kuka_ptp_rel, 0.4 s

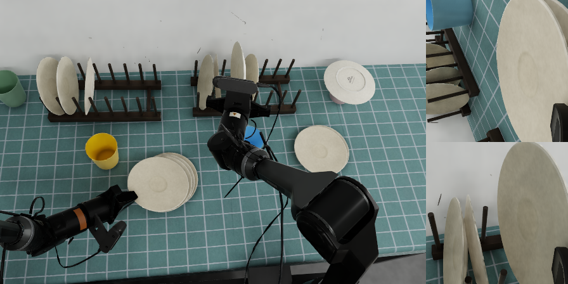R joints 36 107 -62 84 -49 -61, 463 -172 199, 88 -29 -38, -27 -96 10, 3. L joints -15 99 -14 47 -54 82, 246 100 69, 45 -72 -53, -30 44 -85, 3. Camera -1 -6 910, 42 -11 -90, -7 -99 9

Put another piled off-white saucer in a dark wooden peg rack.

R: PTP_REL {A1 -2.17, A2 4.87, A3 -3.62, A4 1.84, A5 3.62, A6 -1.77}
R: GRIP(0.0)
L: PTP_REL {A1 0.19, A2 -5.83, A3 -0.44, A4 4.28, A5 3.89, A6 -6.42}
L: GRIP(0.0)
